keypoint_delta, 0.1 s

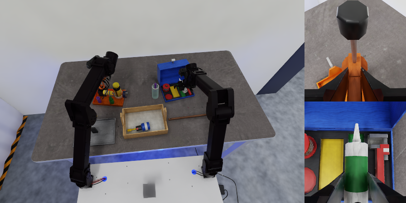R 201 814 650, -12 89 45, 97 0 25, 32. L -322 696 639, -57 70 42, 57 -2 82, 16. Camera 881, 0 83 55, 100 1 0

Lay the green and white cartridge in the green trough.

R500500500530501508469500492 L499503499489500485507498511
